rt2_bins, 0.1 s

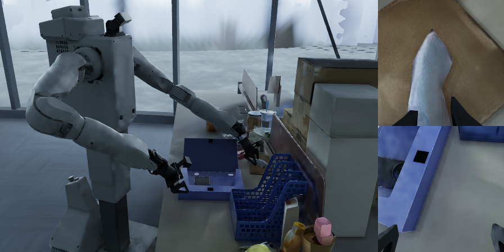R 532 -207 145, 42 56 -72, 58 -77 -26, 89. L 748 366 23, 59 -26 -76, -40 -92 1, 26. Base. Head 19 55. Camera 1028 -1392 884, -35 87 -34, 93 37 0

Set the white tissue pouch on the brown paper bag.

0 128 128 128 128 128 128 2 128 128 127 128 128 128 76 128 128 128 128 128
